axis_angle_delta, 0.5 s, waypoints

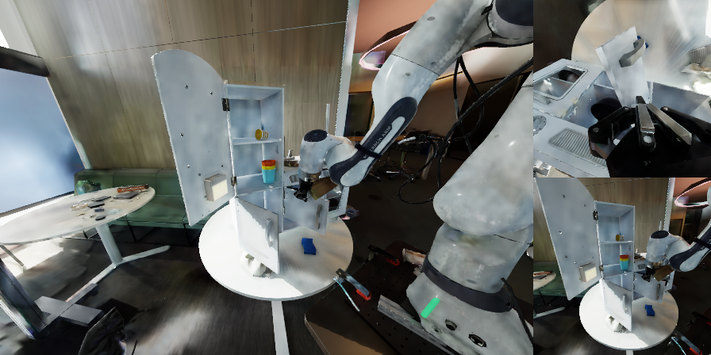R 460 76 335, 38 -28 -88, 2 96 -30, 1. Camera -32 533 669, 84 -44 -32, -47 -88 -3

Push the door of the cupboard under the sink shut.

position: 4.7 -8.2 1.0; rotation: -0.62 -0.78 -0.06 8.3; gripper: 0.1
